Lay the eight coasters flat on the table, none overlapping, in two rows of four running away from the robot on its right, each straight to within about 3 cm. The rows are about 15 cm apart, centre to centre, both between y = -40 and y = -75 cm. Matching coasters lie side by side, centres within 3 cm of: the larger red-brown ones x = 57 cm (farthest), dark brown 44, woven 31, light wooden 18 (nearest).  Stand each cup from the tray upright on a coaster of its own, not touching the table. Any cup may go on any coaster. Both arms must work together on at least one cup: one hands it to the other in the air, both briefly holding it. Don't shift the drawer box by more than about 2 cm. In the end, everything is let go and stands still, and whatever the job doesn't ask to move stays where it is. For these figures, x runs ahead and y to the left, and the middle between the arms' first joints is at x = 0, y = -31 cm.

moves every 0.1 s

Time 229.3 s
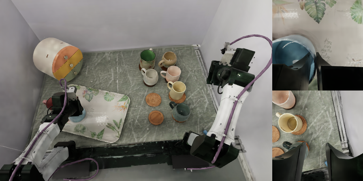C559 R588657356512571570598502481038 L417708346509572569599487500008

L516448491501506499493
L521430494503511499493
L530434501506512500493
L538451500505512500493
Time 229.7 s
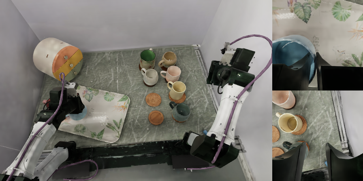C559 R588657356512571570598502481038 L424694344518571568598485490008

L541471495502510501493
L540483495500507501493
L537482501503503501493
L539477506506501500493
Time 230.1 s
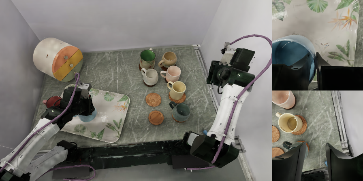C559 R588657356512571570598502481038 L439695339527575560596485476008

L527474510508499499493
L530472514509498498493
L533472517510498497493
L542472517510500497493
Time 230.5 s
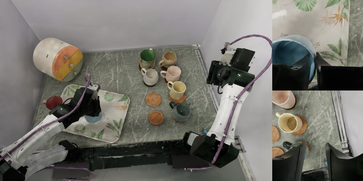C559 R588657356512571570598502481038 L449695337527577558595487472008

L538472516510501496493
L538471518510500495493
L539471520511500495493
L547471519510501496493
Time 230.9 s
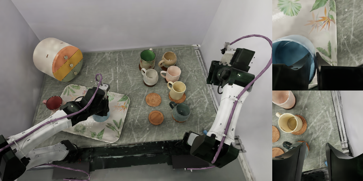C559 R588657356512571570598502481038 L460695338530577557594487467008

L540472517510501495493
L541471519510501494493
L541471521510501494493
L549472521509502495493
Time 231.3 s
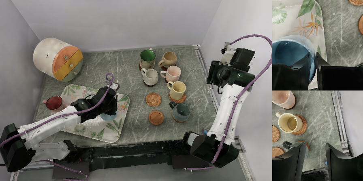C559 R588657356512571570598502481038 L471695339533577555592488463008

L543472518509502495493
L543472519509502494493
L543471521509502494493
L550472523509503495493
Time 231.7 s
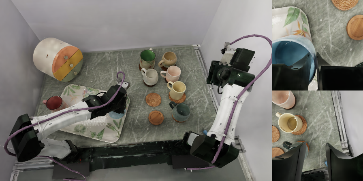C559 R588657356512571570598502481038 L482695341536576553590487458008

L543473521509503494493
L543472521508503494493
L543472521508504494493
L551471524508505495493
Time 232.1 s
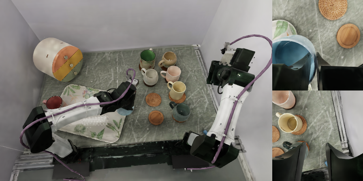C559 R588657356512571570598502481038 L493694345539575553588486455008

L542474518507505495493
L542475517507506496493
L543475518506507496493
L551473522507508496493
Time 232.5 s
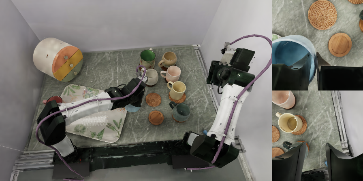C559 R588657356512571570598502481038 L505694350541575552586486451008

L542475518506508496493
L539478515506508497493
L539479514505509497493
L546477518505509497493
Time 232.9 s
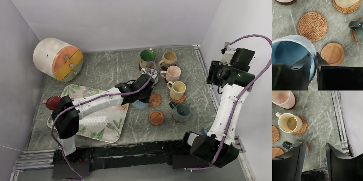C559 R588657356512571570598502481038 L516695354545574550583486446008

L551481518505511496493
L549486516505513497493
L542488513505513498493
L529496509505513498493
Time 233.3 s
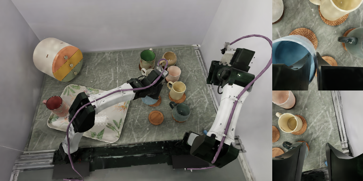C559 R588657356512571570598502481038 L529698359550574546578485439008

L517500505505511498493
L509500503505510497493
L508499505505509496493
L508499507506506495493
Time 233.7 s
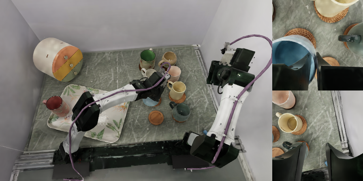C559 R588657356512571570598502481038 L530704358552575541573486433008

L509496508506505495493
L510494509506503495493
L509492510506502495493
L509491510506502495493
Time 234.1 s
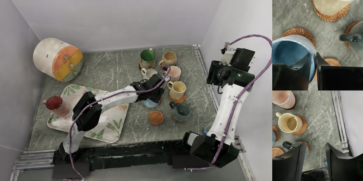C559 R588657356512571570598502481038 L531707358553575540572486432008

L508493509506502495493
L507493509506502495493
L508490509506502495493
L508487510506502496493
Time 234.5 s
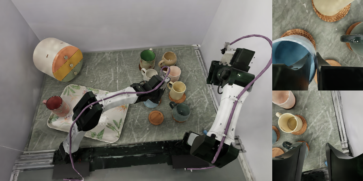C559 R588657356512571570598502481038 L531709358554574541571486432008

L506487508505502497493
L506488508505501497493
L506487509505501497493
L505487509504501497493
L505488508504501497493
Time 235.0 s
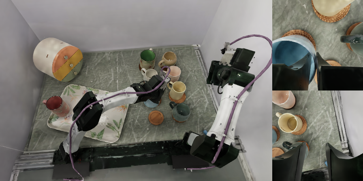C559 R588657356512571570598502481038 L531709358554573541571486431008

L505488507504501497493
L505488507503500497493
L504489506502500497493
L503491504
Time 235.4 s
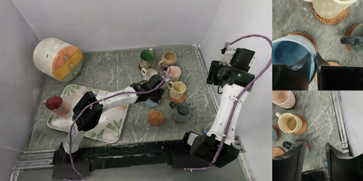C559 R588657356512571570598502481038 L532708359555572542570487430008

L503491503
L503492502
L503494500
L502496499
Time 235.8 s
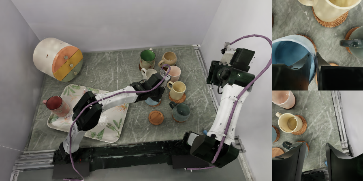C559 R588657356512571570598502481038 L533706360556571543570487430008

L500498499
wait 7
L500505499
L500510499
L499510499
L499510499
L498512498499500501527
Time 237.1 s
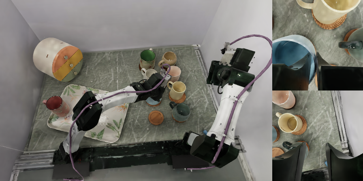C559 R588657356512571570598502481038 L533705361557569543570486430008

L497513498499500502527
L496513497499500502524
L492517496498500504500
L491518495497500505500
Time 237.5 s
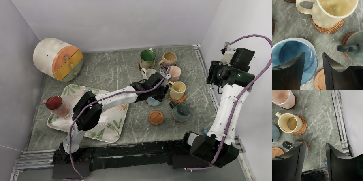C559 R588657356512571570598502481038 L535704362559567545569485430033

L490518495497500505500
L492514495497500505500
L491495495497497504500
L489476495497494504500
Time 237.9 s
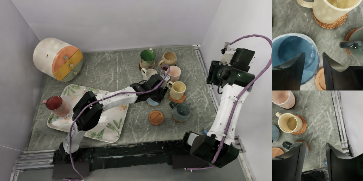C559 R588657356512571570598502481038 L533707360557570543570486430033

L487458496497490504500
L489438499498488501500
L480427500500487499500
L468428497500486499500
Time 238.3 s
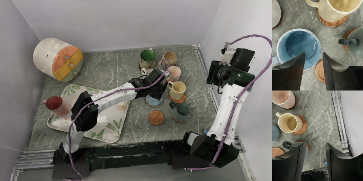C559 R588657356512571570598502481038 L529696360551573545576487436033

L455448496499487501500
L449466498498487502500
L445484499497487503500
L454498501496489504500
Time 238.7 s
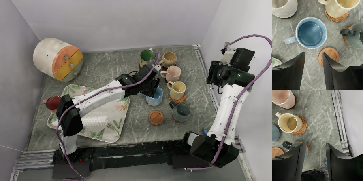C559 R588657356512571570598502481038 L517684358547573549581486443033

L456501503497489504500
L458498502498490502500
L451496500498489502500
L461491502499490501500
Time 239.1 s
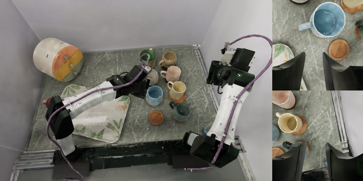C559 R588657356512571570598502481038 L504686357540577550586488450033

L461488504500490500500
L460491503500490500500
L451498500498489502500
L461497502499490501500
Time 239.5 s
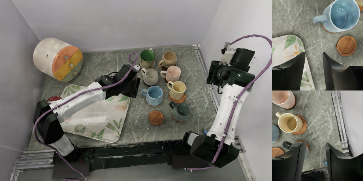C559 R588657356512571570598502481038 L494684357537577552589488455033

L461494502499490501500
L459496501499491502500
L451499499498490503500
L459499500498491503500
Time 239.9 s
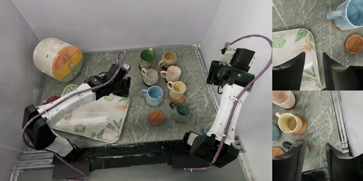C559 R588657356512571570598502481038 L480683357532577555592488463033

L459498499498491502500
L459499499498492503500
L451502497497491504500
L460501498497492503500
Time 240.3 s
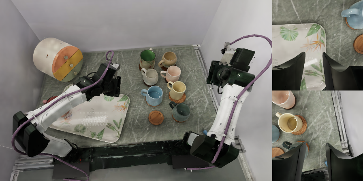C559 R588657356512571570598502481038 L468682357526578557595488472033

L461500497497493503500
L461501496497494503500
L453504495496493504500
L461503495496495503500
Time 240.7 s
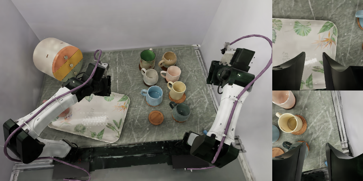C559 R588657356512571570598502481038 L456681358520579559597490480033

L462501495496495503500
L462502494496496503500
L456505493495495503500
L463505493495495503500
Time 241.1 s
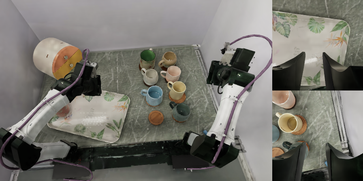C559 R588657356512571570598502481038 L443680358514579559599491488033

L464503493496496503505
L465503493495496503505
L457505493495495502500
L464504494495496502500
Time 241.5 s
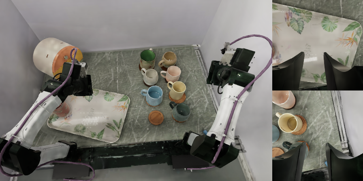C559 R588657356512571570598502481038 L431679357509580559600492496038

L465504493495497502500
L467504492495497502500
L460504493494496502500
L467504493495496501500
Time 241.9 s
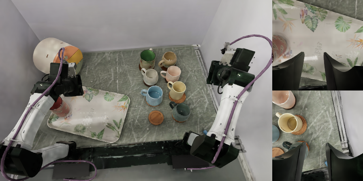C559 R588657356512571570598502481038 L418679356503581559600494503038

L468504493495497501500
L468503493495498501500
L461503493495496501500
L469503494496497500500
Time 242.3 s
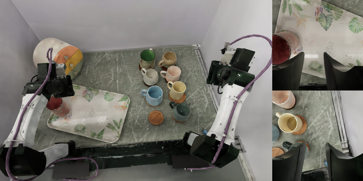C559 R588657356512571570598502481038 L406680355497582556599496511038

L472504495496497500500
L476505496496498500500
L474507497496496500500
L475508497496496500500
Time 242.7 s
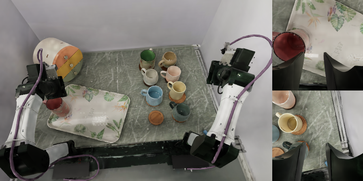C559 R588657356512571570598502481038 L397680354492583556599498517038

L483513498495495500500
L490516499495495499500
L493519500495495499500
L493518501495493500500
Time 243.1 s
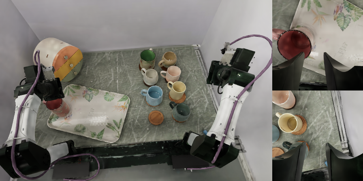C559 R588657356512571570598502481038 L394683353491584553598498520038

L491515503496492500500
L491514503497492501500
L491514503497492501500
L491514502497491501500
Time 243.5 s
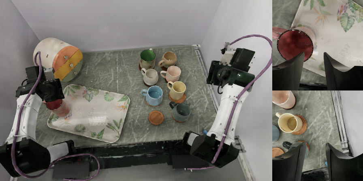C559 R588657356512571570598502481038 L392685353488585551597500524038

L492511502498492500500
L494509503498494500500
L495507502498495499500
L496506502498496499500
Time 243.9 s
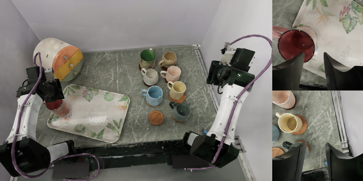C559 R588657356512571570598502481038 L392686353486585551596500527038

L496506502498496499500
L497506502498497499500
L497505502498497500500
L498503501
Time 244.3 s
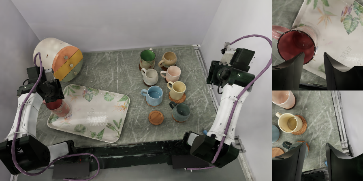C559 R588657356512571570598502481038 L391688353485586549596500529038

hold
hold
hold
hold
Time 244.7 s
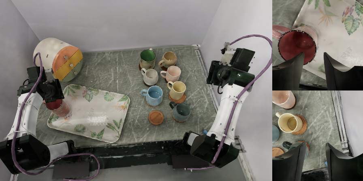C559 R588657356512571570598502481039 L390688353484586549595500531038

hold
L500506502
L500512503
L500522504
L500530504
L499533505
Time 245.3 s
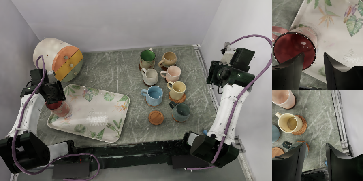C559 R588657356512571570598502481039 L390694353484586548595500531038

L498532507
L498520508
L499510507
L499501506503501500462
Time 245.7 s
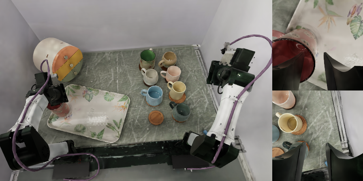C559 R588657356512571570598502481039 L390701355484586548595500531032

L499500503502501500462
L500501500500501500475
L500501500500502500495
L500501499500501500495
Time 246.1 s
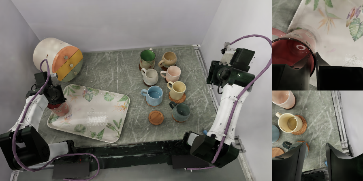C559 R588657356512571570598502481039 L390701355484586549595500531006

L500501499500501500495
L500483499
L500465499
L501452498500509500495
L502441501502517501495
L512444500504524501495
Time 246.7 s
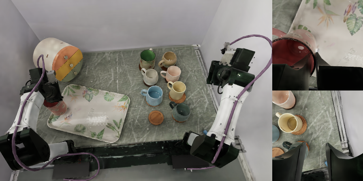C559 R588657356512571570598502481039 L390692355488587548597500525006

L524452493503528501495
L538464484502527500495
L547468480502524500495
L551469480505521500495
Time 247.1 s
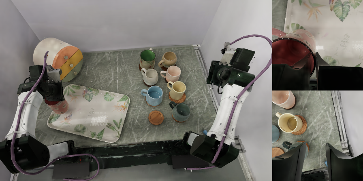C559 R588657356512571570598502481039 L397687351498588547600500505006

L539472486506515500495
L536476487505512499495
L535481485504511499495
L542484483503512499495
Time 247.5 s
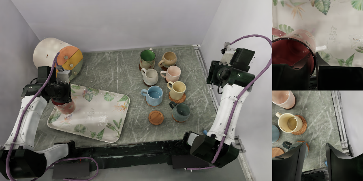C559 R588657356512571570598502481039 L411683347507588548599500485006

L535484485504510499495
L534486484504508499495
L533489484503507500495
L539490482502509500495
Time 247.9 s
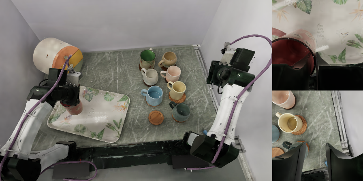C559 R588657356512571570598502481039 L424681342514587547596500472006

L532490485502507500495
L531489486503506499495
L530489487504505500495
L536488486504507500495
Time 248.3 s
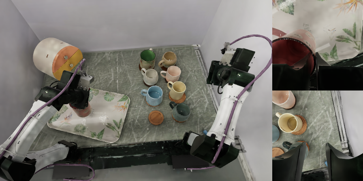C559 R588657356512571570598502481039 L436681338520588544592499460006

L532488488504506499495
L532487491504505498495
L533487494504505499495
L540486494504507499495
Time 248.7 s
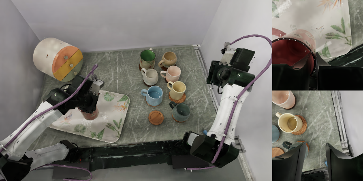C559 R588657356512571570598502481039 L446682332524589540587499450006

L537483497505507498495
L538479500506506496495
L540477502507506495495
L547477501508508495495
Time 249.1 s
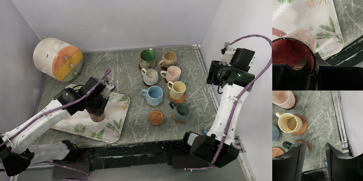C559 R588657356512571570598502481039 L456683329527590536581500441006

L543478502507507495495
L544478502507507495495
L544477503507507494495
L550477502507509494495
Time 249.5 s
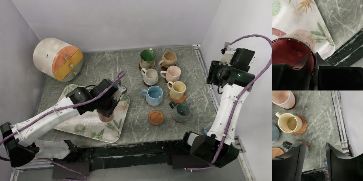C559 R588657356512571570598502481039 L468682327530590533573500432006

L544478501506507494495
L545478502506507494495
L547477502505508494495
L553477501505510493495
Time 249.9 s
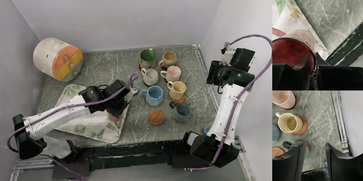C559 R588657356512571570598502481039 L478682326533589530568500426006

L545478501505509493495
L545479500505510494495
L547478499504512494495
L554476499504514494495
